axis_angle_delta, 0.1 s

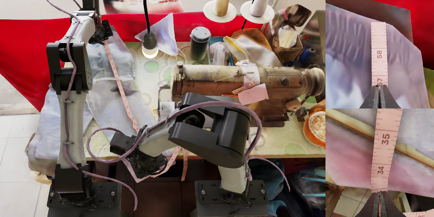R 97 32 17, 3 0 -100, 45 -89 1, 1. L 645 230 82, 55 -1 -84, 28 -94 19, 1. Camera -116 -2 835, 48 -2 -88, -2 -100 1

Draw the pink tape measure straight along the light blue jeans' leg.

right position: 0.0 -0.1 0.0; rotation: -0.70 0.71 0.05 0.6; gripper: 0.0
left position: 0.2 0.2 0.2; rotation: 0.44 -0.68 0.58 1.3; gripper: 0.0
